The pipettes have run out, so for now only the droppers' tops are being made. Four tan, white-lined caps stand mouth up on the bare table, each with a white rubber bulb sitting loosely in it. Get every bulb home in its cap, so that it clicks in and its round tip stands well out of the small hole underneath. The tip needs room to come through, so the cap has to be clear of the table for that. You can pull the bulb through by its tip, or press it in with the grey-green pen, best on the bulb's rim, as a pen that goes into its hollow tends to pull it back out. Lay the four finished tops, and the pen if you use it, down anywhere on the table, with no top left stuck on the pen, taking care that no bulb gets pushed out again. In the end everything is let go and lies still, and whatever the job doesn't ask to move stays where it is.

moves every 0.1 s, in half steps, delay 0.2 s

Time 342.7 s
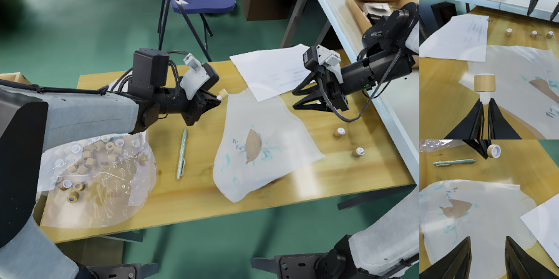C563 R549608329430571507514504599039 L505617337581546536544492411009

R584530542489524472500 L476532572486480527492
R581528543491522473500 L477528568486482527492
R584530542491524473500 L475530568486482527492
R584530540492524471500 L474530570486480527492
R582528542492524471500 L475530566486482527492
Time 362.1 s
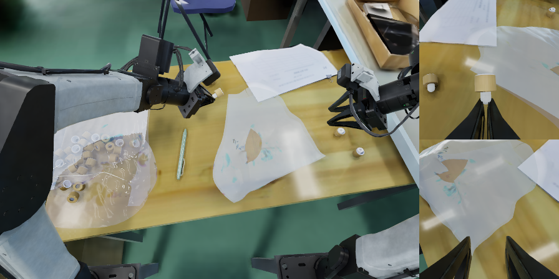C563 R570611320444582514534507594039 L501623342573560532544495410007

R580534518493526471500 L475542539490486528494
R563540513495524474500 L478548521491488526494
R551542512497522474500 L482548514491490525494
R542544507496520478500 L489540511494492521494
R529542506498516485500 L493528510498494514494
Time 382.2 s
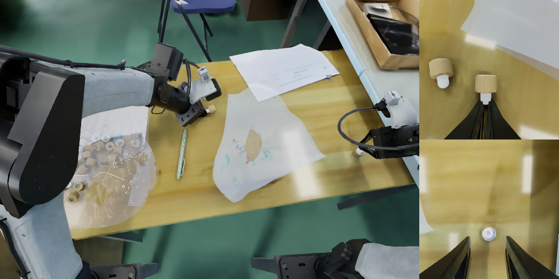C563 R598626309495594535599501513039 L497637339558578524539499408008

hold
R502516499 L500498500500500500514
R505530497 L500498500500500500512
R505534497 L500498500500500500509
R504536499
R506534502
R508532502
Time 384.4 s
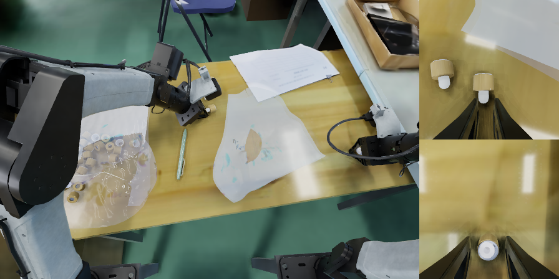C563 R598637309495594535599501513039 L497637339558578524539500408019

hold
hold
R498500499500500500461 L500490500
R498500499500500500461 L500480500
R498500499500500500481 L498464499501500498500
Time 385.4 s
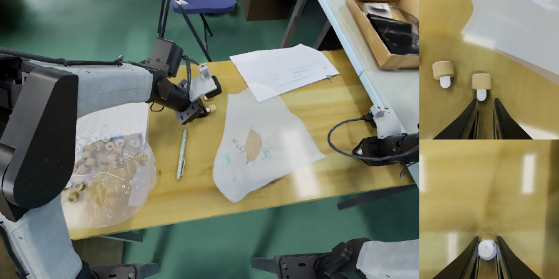C563 R598637309494594534599501515020 L497633339559578523538498408019

R473388509520454518490 L493430488508508473500
R442408498519448522490 L498438479506510472500
R409438491516446525490 L503450468506510472500
R393452491518448526490 L507456467508510473500
R412458496516460519490 L507464475506508477500
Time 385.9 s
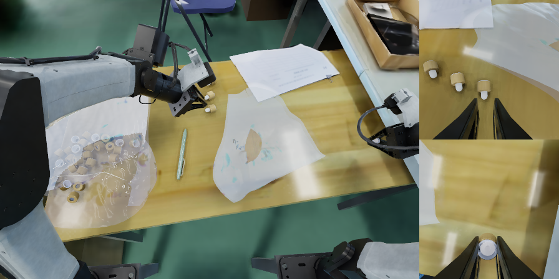C563 R597622310479590538594507534020 L496622338568569524535498406019

R409462499517462519490 L509466475508508477500
R404466496517462521490 L510466472509506475500
R416472495514468518490 L508472473508504479500
R410470494515464521490 L511472470508504477500
R408468495517462521490 L515472469511506474500
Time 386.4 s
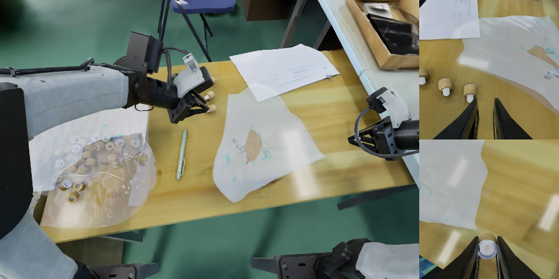C563 R582618310459583537581514558021 L497620332576562522531496405019

R419470494514468518490 L515474469508506477500
R413468492515466521490 L517472467509508475500
R408466493515464521490 L522470467511508474500
R419470492514470518490 L518472466510506478500
R413468490513468520490 L521472462511508476500
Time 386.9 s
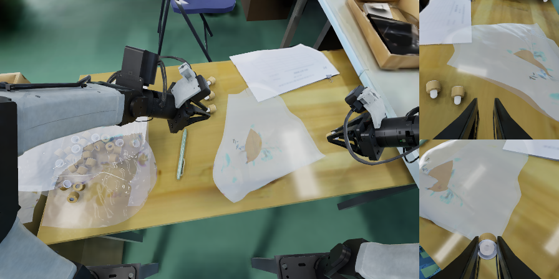C563 R568616310444577532565516574021 L498620327581554522529495405019

R410468489514466523490 L521468462511508474500
R422470491513470520490 L517470467510508478500
R416470489513468522490 L518472464511508476500
R411472490512466524490 L519470462511508474500
R422474491509470521490 L517472463510508478500
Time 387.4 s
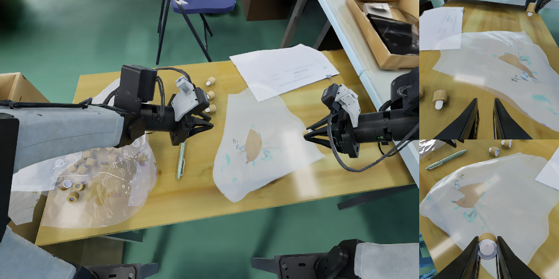C563 R553614310432569525546514588021 L500620321586546522527495404019

R420476490508468523490 L517470461510508478500
R417476491508466525490 L517466461513508475500
R427476494506470522490 L515470463510508478500
R422470497510468524490 L518470466511508476500
R419464500512468524490 L521468469513508477500
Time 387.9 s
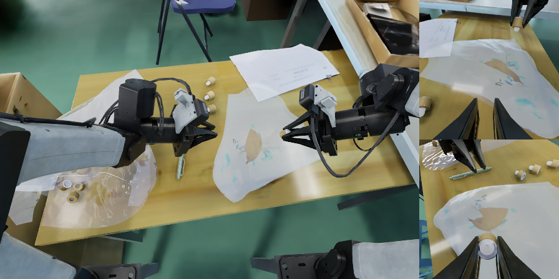C563 R539612308421560512524512596021 L503620314591537520524494403019

R430466499511472522490 L517474469510508478500
R428468499511472522490 L518480474510508480500
R434470500511474520490 L517484482507508481500
R433470502511472520490 L517490482505508483500
R449472503508480517490 L513492483504506487500
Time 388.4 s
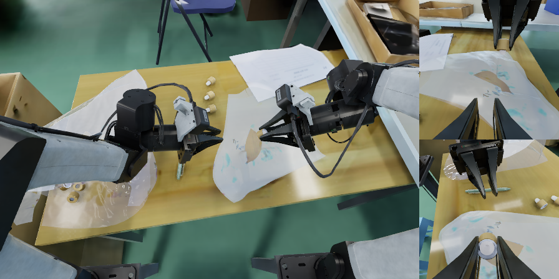C563 R525610307415552499504508600021 L506616310595526520521498402019

R460474503506484516490 L513492485503506488500
R463474500504486514490 L513494485503506490500
R461474499503486513490 L513498485500506492500
R465476499503488513490 L510498486500504492500
R469478498501490513490 L508496488502504492500
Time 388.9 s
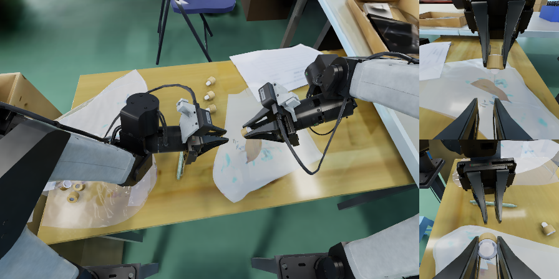C563 R517609308412547491490502600021 L509615309596520518519498402019

R478480498499492510490 L511496491502504492500
R484480500498494508490 L513500491502504494500
R490480499498498508490 L517500492500504494500
R490480497496498507490 L514496496502502494500
R491482495494498507490 L508492500502500494500
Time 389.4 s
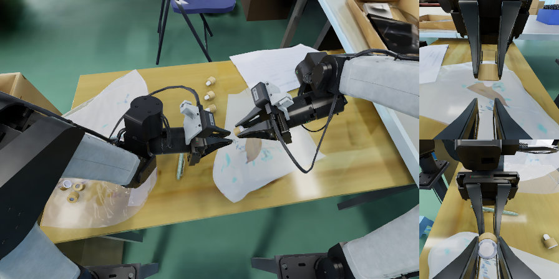C563 R514608308412545487485499599021 L511616308597518516517498401019

R491482495495498505490 L504492501504500495500
R493486496495498505490 L501494502
R495490496 L501496502
R497496497
hold
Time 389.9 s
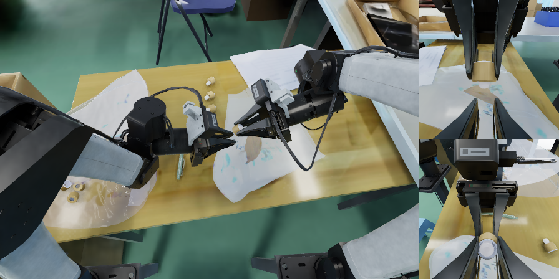C563 R513606308411543486484500599021 L513615308597516515516498401019

hold
hold
hold
hold
L499504498
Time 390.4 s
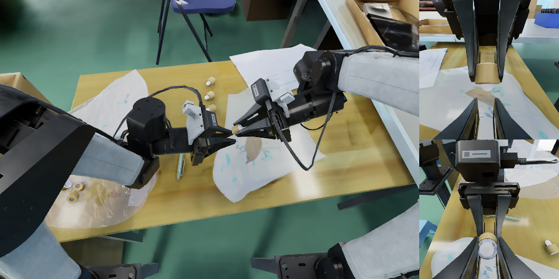C563 R512606307410542485484501599021 L513615308598515516516499401019

L499504498
hold
L499492498
L496482499
L496476499
L496466499
L499464498
L501466498
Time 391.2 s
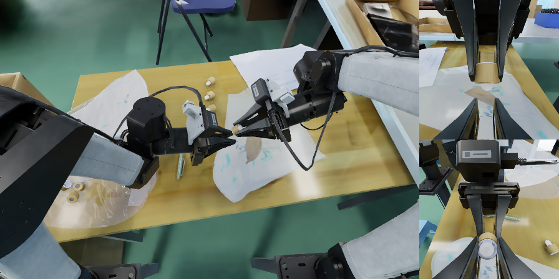C563 R512606307410542485484501599021 L513614308598515516516498401019

L500474500
L500478500
L499480502
L500480500
L499480502
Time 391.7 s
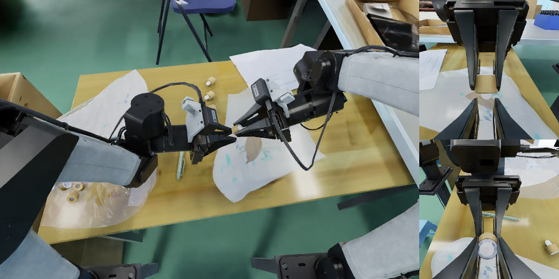C563 R512606307410542485484501599021 L513612308598515516516497401019

L499480502
L499482502
L500490500
L501496498
L501496498
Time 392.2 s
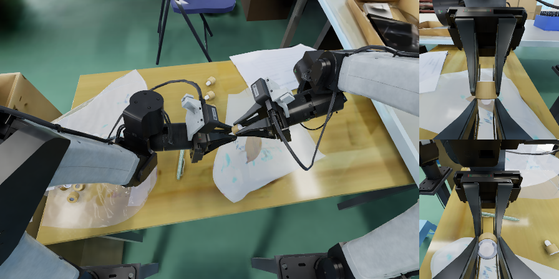C563 R512606307410542485484501599021 L513610308598515516516498401019

L501496498
hold
hold
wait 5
L500498500502500499481
L500498500502500501481
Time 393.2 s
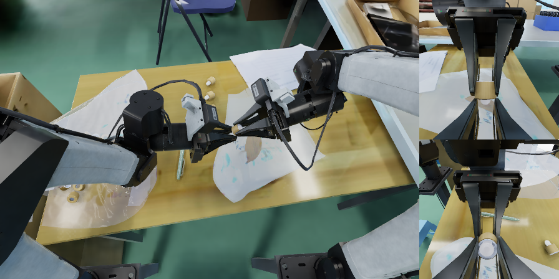C563 R512606307410542485484501599021 L513610308598515515516497401019

L499498502502500501492
L499498502502500501492
L499498502500500500492
R506496500 L502498501498498499492
R510492501 L502498501498496499492
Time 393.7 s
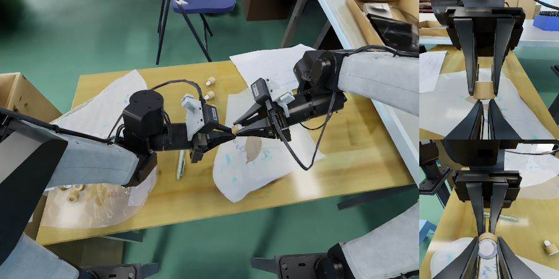C563 R512606307410542485484500599021 L513610308598515515516498401009

R510492501
R512492501 L499502504496494499492
R513492499 L499504504494494500492
R515490500 L498506501494492500492
R517490499 L498508501494492500492
R517490499 L496510499492494500492
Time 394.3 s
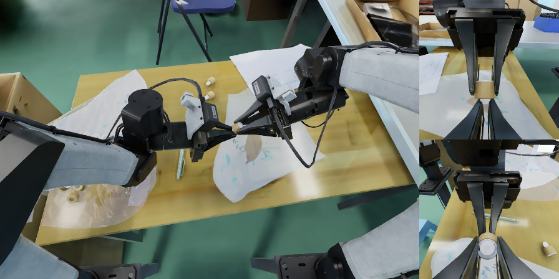C563 R513604308410542485483500599021 L513608308598514516517498401009

R517490499 L496512499491494502492
R516492500 L497512497493496502492
R514494502 L497512497493498502492
R510494501 L499508498
R510496501 L498508499
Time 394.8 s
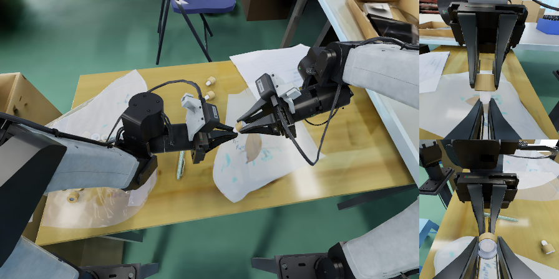C563 R514603308411542484483500598021 L513608308597514519519495402009

R510494501 L498506499
R510494501 L498506499
R510496501 L498506499
R508496500 L498508501
R508498502 L496508501
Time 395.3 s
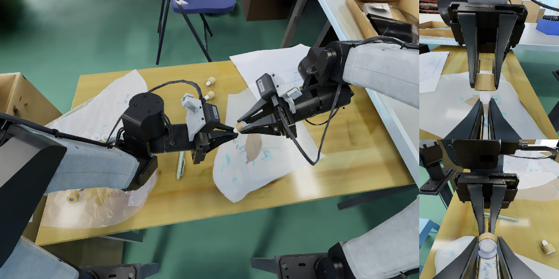C563 R514603307411542484482500598021 L513608307597514518519495402009

R505498504 L495508503
R505498504 L495508503
R505498504 L495508503
R505498505 L495508503
R505498505 L495508503
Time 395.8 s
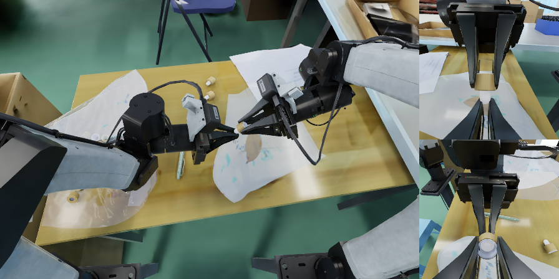C563 R515603307411542483482502598021 L514608307597514518518495402009

R505498505 L495508503
R505498505 L495508503
R505498505 L495508503
R505498505 L495508503
R505500505504502499520 L495510503
R503500505504502499520 L495510503
R503500505504502499517 L495510503
R490498497
R485498494 L506494500
R487498494 L506492500
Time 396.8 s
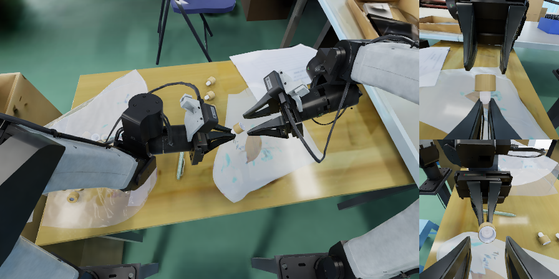C563 R517603309410542487486502599039 L512610308597516519521492402009

R501494498 L482496503503500503492
R515488500 L457500507502500509492
R529482502 L448514521498496522492
R539478502 L451522528497496534492
R542482499495506496500 L466534534495498542492
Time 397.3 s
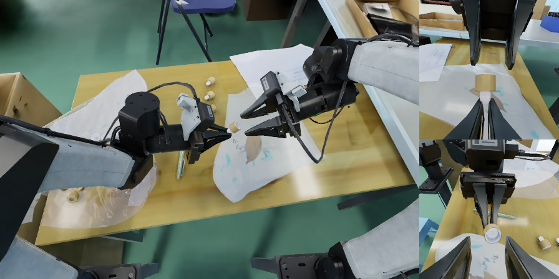C563 R517602309411543486484499599039 L508611310596520521523491403009

R538488496491510493500 L468546541491496547492
R534492491490514491500 L462558541487492553492
R533484493493516488500 L458564540485492554492
R533478493493518488500 L456572540483490555492
R531484494493516488500 L454576537481490555492
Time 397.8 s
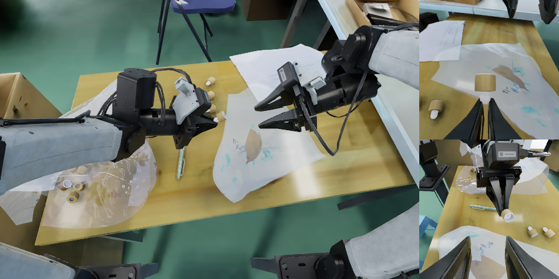C563 R523598311411545491489497599039 L502616319587542525530496405009

R524494494492512492500 L463562521484494541492
R520498495491512493500 L470556510487494538492
R518498497491510493500 L476550504488496534492
R518494497493510494500 L484546506491496531492
R515496498495508495500 L490536506495498526492
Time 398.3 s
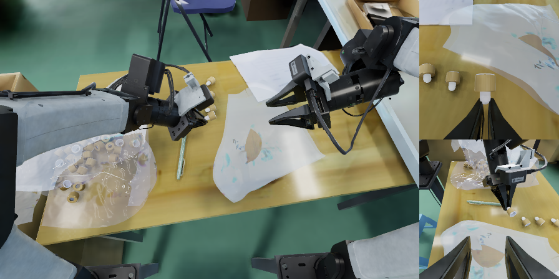C563 R528595311414551498497498600039 L496626326570566526537497407009

R513496497497508497500 L496530501495500517492
R511494497497508497500 L501524498497502512492
R511494499499506498500 L504522501498502508492
R511496499499506498500 L506520500500502506492
R511498499499506498500 L508518500500504506492
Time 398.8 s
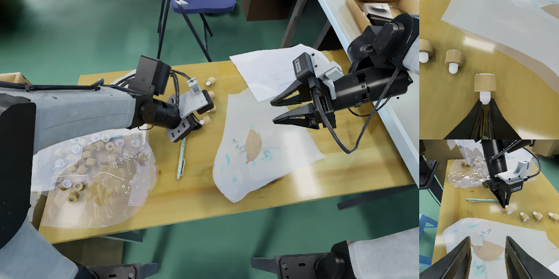C563 R530594311415553501500499600039 L493633326560576525541498409009

R511498499499506498500 L508516500
R508498500 L508512502
R508498500 L508506502
R506500500 L510502503
R506500500 L510500503
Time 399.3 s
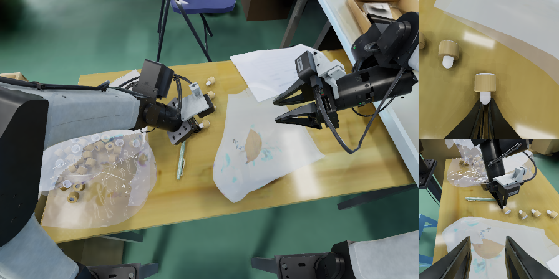C563 R530593311416554502502499600039 L492636326558578524541498409009

R506500500 L510500503
R506500500 L510500503
R504500499 L510500503
L507498504
L505494505
L503494505
L501494502
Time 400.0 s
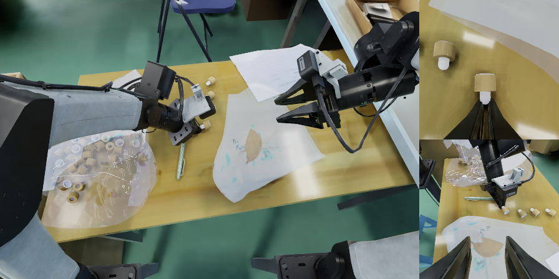C563 R531593311416554503503499600039 L493637326558578524539499408009

hold
hold
L500498500500498500514
L501498498500498500511
L501498498500498500509
hold
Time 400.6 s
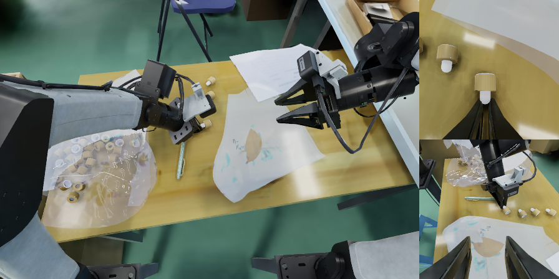C563 R531593311416554503503500600039 L493637327558578524539500408015

hold
hold
L498472499
L496446499
L490414497500500500522
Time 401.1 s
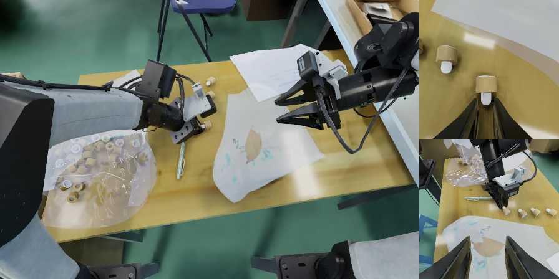C563 R531593311416554503503500600039 L494636326558578524539499408019

L487388496500500500522
L482396491500500500513
L480418482
L479460480491502504500
L482486483491500504500
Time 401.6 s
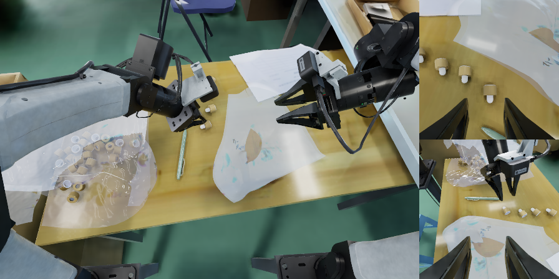C563 R531593311416554503503500600039 L494620328559576527539502408041

L485496487493500502500
L488496490
L490494493
L489492495
L493492496
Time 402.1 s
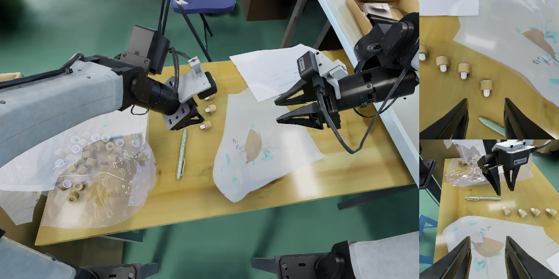C563 R531593311416554503503500600039 L493617326558578525539500408041

L496492499
L501494498
L500496500
hold
hold
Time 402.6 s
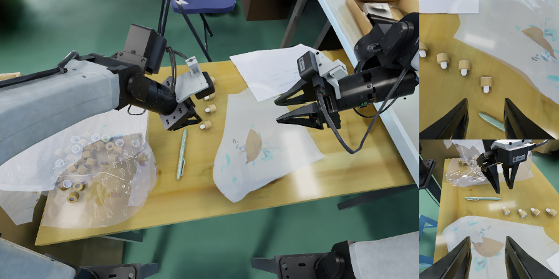C563 R531593311416554503503500600039 L492617325557578524539499408041

hold
hold
hold
hold
hold
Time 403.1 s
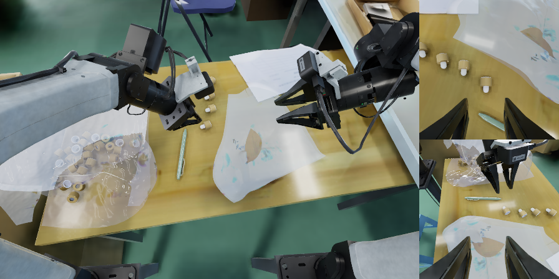C563 R531593311416554503503500600039 L491617325558578524539499408041

hold
hold
hold
hold
hold
